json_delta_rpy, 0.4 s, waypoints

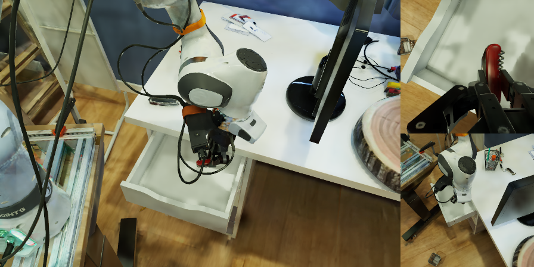R 399 167 19, -20 -3 -98, -12 99 0, 23. Camera 336 -319 749, 4 62 -78, 100 -6 0

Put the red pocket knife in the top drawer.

{"arm": {"position": {"x": -6.0, "y": -12.4, "z": -126.2}, "rotation": {"roll": 0.3, "pitch": -0.8, "yaw": -0.2}, "grip": 0.00}}
